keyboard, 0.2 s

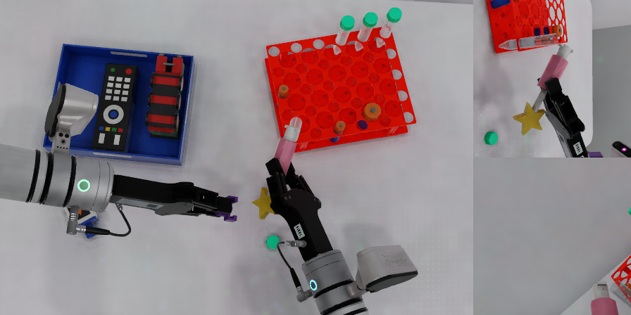R 62 817 211, -34 17 92, 64 76 10, 24. L -23 725 139, 89 46 -7, 46 -89 0, 19. Camera 932, 0 96 27, 100 0 0

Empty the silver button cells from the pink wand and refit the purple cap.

R> d1 w1 x24 L> w1 x12
